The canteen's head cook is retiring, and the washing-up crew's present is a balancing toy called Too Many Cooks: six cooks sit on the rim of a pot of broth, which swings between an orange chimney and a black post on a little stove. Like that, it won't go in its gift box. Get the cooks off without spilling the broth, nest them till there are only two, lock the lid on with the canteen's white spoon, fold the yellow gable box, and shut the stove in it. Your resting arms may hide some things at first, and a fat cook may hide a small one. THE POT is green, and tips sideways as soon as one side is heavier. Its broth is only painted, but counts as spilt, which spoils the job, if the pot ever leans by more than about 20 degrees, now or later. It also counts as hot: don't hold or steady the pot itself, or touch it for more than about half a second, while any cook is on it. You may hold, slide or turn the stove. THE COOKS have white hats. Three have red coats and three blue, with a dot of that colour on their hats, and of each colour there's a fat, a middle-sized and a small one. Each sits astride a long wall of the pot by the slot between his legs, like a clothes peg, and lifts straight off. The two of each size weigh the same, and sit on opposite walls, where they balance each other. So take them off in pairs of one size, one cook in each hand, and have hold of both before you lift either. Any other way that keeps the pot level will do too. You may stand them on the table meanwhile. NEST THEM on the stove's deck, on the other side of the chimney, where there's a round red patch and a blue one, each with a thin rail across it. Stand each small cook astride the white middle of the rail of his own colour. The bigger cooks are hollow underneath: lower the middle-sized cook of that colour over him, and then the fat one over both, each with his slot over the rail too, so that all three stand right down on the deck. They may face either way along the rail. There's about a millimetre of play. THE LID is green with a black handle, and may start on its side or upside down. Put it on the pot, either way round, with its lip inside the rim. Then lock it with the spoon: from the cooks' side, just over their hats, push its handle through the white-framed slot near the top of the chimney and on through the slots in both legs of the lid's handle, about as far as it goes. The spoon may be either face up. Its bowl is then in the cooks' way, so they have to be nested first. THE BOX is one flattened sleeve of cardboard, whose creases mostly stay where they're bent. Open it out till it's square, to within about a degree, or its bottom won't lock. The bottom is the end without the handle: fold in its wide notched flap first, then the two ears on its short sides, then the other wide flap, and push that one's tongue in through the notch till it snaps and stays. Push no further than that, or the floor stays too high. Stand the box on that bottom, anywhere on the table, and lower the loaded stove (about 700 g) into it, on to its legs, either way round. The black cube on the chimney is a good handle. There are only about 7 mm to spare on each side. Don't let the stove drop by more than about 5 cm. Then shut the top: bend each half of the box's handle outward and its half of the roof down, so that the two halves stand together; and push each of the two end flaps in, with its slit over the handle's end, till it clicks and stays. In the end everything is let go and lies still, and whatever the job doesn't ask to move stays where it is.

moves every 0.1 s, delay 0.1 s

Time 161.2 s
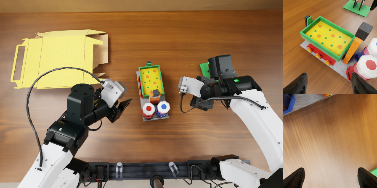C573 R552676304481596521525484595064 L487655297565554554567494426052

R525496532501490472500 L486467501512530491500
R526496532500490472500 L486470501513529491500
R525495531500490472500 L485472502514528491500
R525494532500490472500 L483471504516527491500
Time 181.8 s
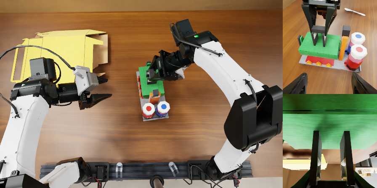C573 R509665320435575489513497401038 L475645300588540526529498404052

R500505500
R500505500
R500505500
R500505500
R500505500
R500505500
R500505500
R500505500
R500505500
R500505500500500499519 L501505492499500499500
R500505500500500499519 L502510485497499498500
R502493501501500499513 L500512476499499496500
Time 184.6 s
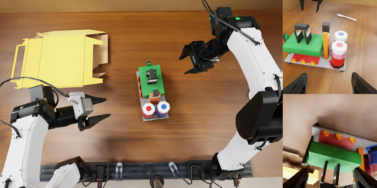C573 R544663329452588499535518408056 L474650284591530528530499405052

R551475506519488489500
R551474506519487489500
R551473504519487489500
R551472502518486488500
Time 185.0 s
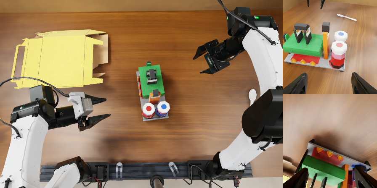C573 R559664330459591503547523415056 L474650284591530528530498405052

R552472499517486487500
R537472500515489490500
R537472498514489490500
R540472496513488489500
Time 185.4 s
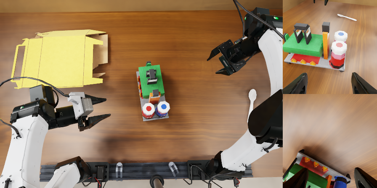C573 R570664329467594504559524423056 L474650284591530528530498405052

R549472494513487488500
R539471497513490490500
R538471494512489489500
R539471491511488488500
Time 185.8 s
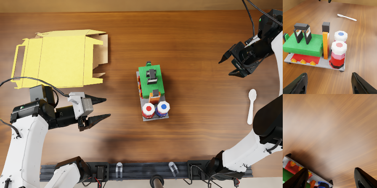C573 R581664327473596505568523430056 L474650284591530528530498405052

R547471488510487487500
R539471492510490489500
R538471490509489489500
R538471486508487489500
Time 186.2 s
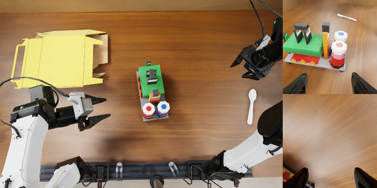C573 R592663324479598504577519439056 L474650284591530528530498405052

R545471482508486487500
R537472487508489489500
R534475483506488489500
R534478478504487490500
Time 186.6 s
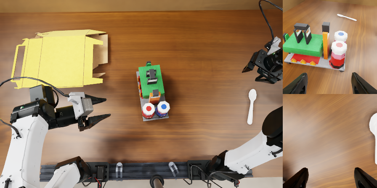C573 R603662319486599503585514449056 L474650284591530528530498405052

R539481472502486490500
R540489470501485489500
R538497471501485489500
R527497477501488491500
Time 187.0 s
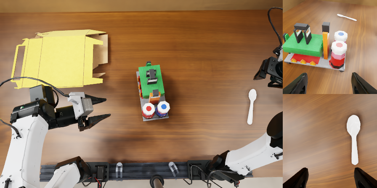C573 R615664311493600499592506462056 L474650284591530528530498405052

R521505482502490493500
R516512486503492495500
R513512486502494496500
R509510489502497498500
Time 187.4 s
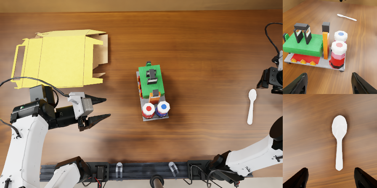C573 R619672308496600497595503470056 L474650284591530528530498405052

R506507494503499498500
R504506495503500498500
R504505496503501499500
R504502496503501499500
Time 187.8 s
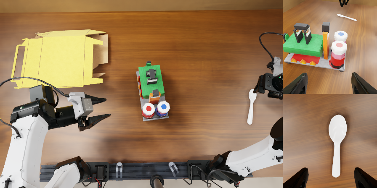C573 R620679306496600497596503473056 L474650284591530528530498405052

R504500497503502499500
R505500496503502499500
R505499497503502499500
R505499497
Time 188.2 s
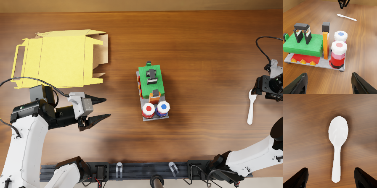C573 R620682306497600498596502474056 L474650284591530528530498405052

R505499497
R504498497
R504496497
R505494497
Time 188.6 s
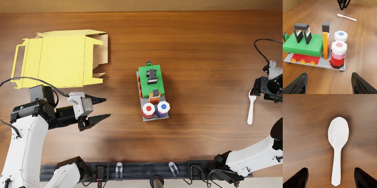C573 R620684306497600498597502474056 L474650284591530528530498405052

R505493498
R505493498
R505493498
R504494498
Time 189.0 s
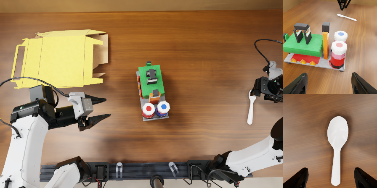C573 R620684305497600498596502473056 L474650284591530528530498405052

R502494500
R500494501
R500494501
R500494501
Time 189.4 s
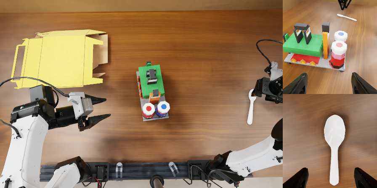C573 R621684305497600498596502472056 L474650284591530528530498405052

R500495501
R499498501
hold
hold
